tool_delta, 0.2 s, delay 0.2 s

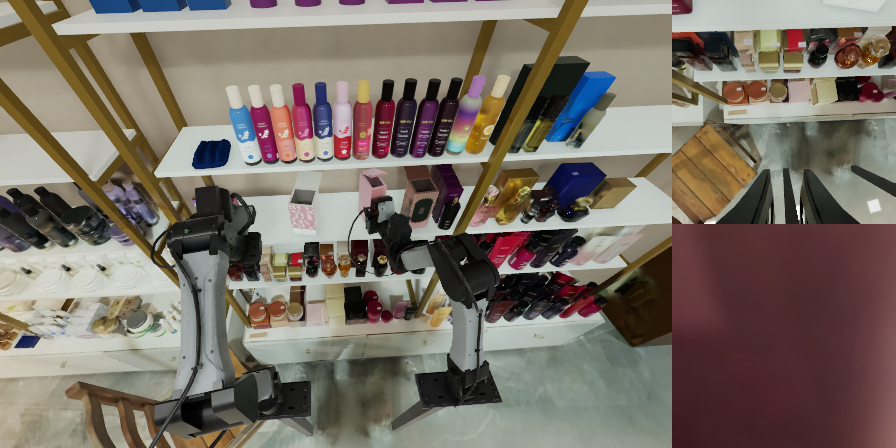R 118 670 667, -33 4 94, 94 -1 33, 51. L -223 532 383, 1 87 50, 100 -2 2, 16. Camera 735, -1 75 66, 100 2 0

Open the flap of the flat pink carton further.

R533500496500506500487 L504555492487513509484
